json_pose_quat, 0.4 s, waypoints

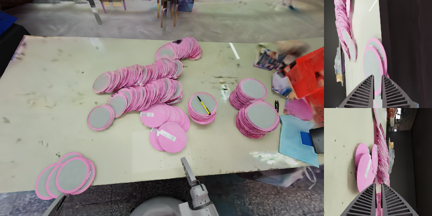R 552 -161 110, 96 17 -21, 20 4 98, 12. L 477 423 44, 85 -18 -50, -49 11 -87, 17. Base. Camera 521 -37 777, 44 -8 -89, -14 -99 2
{"right": {"position": [0.552, -0.161, 0.110], "rotation": [0.406, 0.498, 0.596, 0.482], "gripper": 0.012}, "left": {"position": [0.477, 0.423, 0.044], "rotation": [0.316, -0.544, 0.674, -0.387], "gripper": 0.017}, "base": [0.000, 0.000, 0.000]}

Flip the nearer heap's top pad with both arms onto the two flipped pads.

{"right": {"rotation": [0.406, 0.499, 0.596, 0.482]}, "left": {"position": [0.474, 0.413, 0.078], "rotation": [0.303, -0.552, 0.675, -0.384], "gripper": 0.018}}
